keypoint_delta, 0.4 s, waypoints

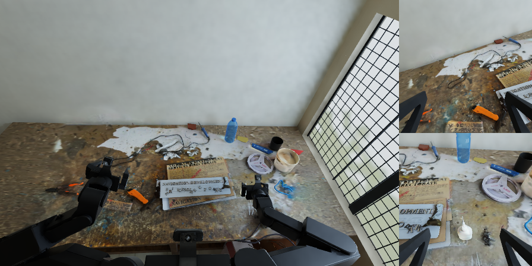R 311 906 518, -3 50 87, 100 -2 5, 89. L -319 639 430, -2 35 93, 95 30 -9, 99. Camera 1095, 3 71 70, 100 -4 0

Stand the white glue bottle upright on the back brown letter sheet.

R501517505504503498496505496 L500500500500500500500500500
